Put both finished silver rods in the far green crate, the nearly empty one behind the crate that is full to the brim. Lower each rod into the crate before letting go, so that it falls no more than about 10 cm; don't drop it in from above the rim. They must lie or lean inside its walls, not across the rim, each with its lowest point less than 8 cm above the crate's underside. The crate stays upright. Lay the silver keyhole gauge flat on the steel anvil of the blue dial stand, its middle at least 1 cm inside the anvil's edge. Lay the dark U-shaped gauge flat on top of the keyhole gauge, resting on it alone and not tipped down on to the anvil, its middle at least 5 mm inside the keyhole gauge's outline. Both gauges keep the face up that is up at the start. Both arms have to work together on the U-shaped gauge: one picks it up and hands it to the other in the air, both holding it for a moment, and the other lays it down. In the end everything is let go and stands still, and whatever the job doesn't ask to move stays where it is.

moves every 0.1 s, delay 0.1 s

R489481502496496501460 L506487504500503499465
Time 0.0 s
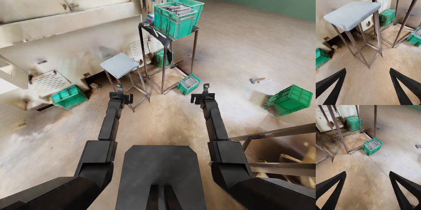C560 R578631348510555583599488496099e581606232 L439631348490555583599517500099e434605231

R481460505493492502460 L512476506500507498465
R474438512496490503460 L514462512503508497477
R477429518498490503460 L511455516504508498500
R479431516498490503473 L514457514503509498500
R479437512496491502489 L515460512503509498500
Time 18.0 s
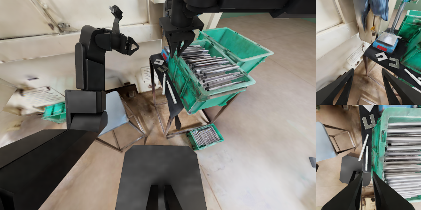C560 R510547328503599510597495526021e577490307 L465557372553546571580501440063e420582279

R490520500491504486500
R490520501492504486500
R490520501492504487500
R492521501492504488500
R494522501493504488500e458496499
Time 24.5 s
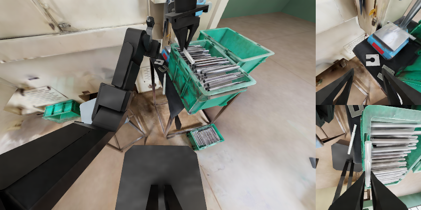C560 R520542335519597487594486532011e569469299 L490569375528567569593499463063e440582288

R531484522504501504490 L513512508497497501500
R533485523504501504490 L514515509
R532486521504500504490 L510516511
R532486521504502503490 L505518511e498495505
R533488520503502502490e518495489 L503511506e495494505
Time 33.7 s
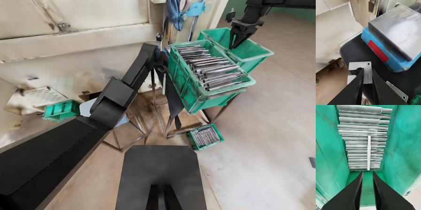C560 R587556367504600494593499538022e603489294 L498586383525570567594501465017e439576293

R483462485 L496468505501510499490
R471464479 L492458510503513500490
R465470477 L492451513504515499490
R462484477 L492456514503513499490
R463493480499497501500 L493466514502511500490
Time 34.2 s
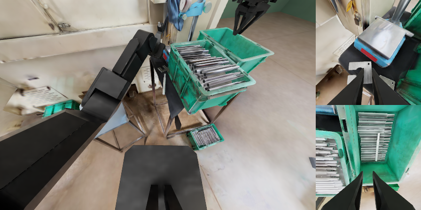C560 R576540360503600496594499535022e603479289 L500574383541570559582500443017e434569297

R468497484 L495476511501509500490
R465497485e488487501 L500481513501509500490
R462497486e485486502 L506484515501510499490
R466499485 L508485516500509499490
R466503484 L513490515500509500490
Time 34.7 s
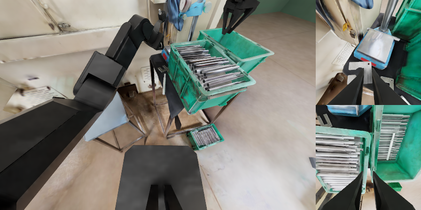C560 R560538354502600496593500536022e599474289 L502567387552570550569501427017e433559303

R465503484 L521494514500509499490
R465500485 L522495513500509499490
R463498485 L518497513500506500490
R464498485 L515499513500503500490
R465499485500499500500 L515500511500502500490
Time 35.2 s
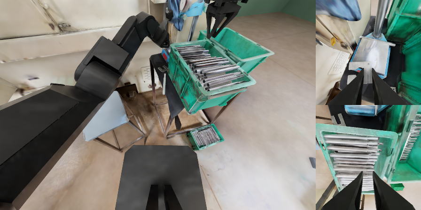C560 R544539348502600495594500535022e592471292 L511567392559569541557500418017e439549309

R465499483499501499500 L514501508
R466499482499502498500 L512500507
R468499483500501498500 L510498507
R479499488e489501505 L507495505
R485499490499501499500e493502504 L504493505
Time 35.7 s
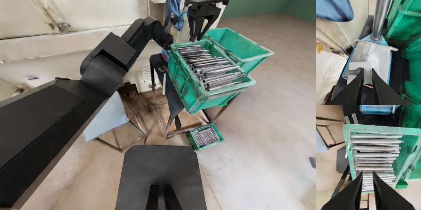C560 R528538342505600495595497532022e582469295 L517572394560570540556499417017e445545311

R486501491499502499500 L503492505
R484505488498501498500 L502493504
R485505488498501498500 L503494503
R490503491 L502494503
R492503493498501500500 L502495502
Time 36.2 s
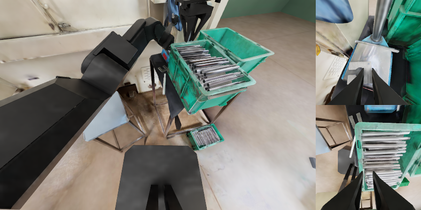C560 R522537338507600495596494528022e577468296 L518572395560569540556500417017e447544311

R493503493e497506505 L502495502
R492503494499500499500e496506505 L502496502
R492505494498500499500 L502496502
R493509493497500499500 L502497502e501491503
R496508495 L502496502e501491503
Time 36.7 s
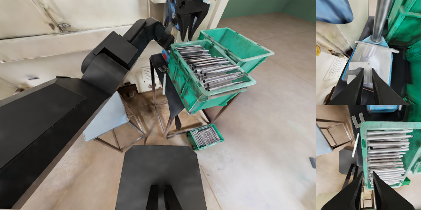C560 R519536337508600495596494526022e575468297 L518572395560569540556500417017e447544311

R498506496 L500496502
R499506496 L500496502
R500506496 L500496502
R500507496 L501496502
R499507496 L501496502
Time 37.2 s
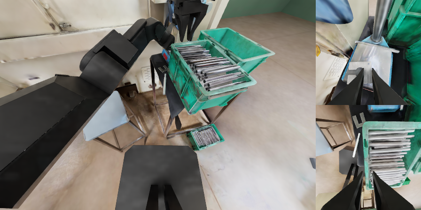C560 R518536337508600495596493526022e574468297 L519572395560569540555500417017e447543312

R500505497 L501496502
R500503499 L501496502
L501496502
L501496502
L501496502
L501496502
L501496502
L501496502500500500514
L501496501500500500514
